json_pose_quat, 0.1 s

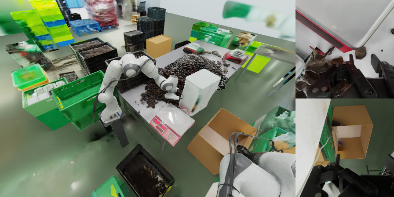R 345 -440 399, 48 2 -88, 0 100 2, 87. L 519 230 48, -13 -9 -99, -66 75 2, 40. Camera -131 -254 994, 40 54 -74, 80 -60 0
{"right": {"position": [0.345, -0.440, 0.399], "rotation": [0.246, 0.002, 0.969, 0.012], "gripper": 0.087}, "left": {"position": [0.519, 0.230, 0.048], "rotation": [0.077, 0.354, -0.932, 0.020], "gripper": 0.040}}

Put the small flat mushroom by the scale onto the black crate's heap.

{"left": {"position": [0.517, 0.233, 0.024], "rotation": [0.063, 0.357, -0.932, 0.026], "gripper": 0.041}}
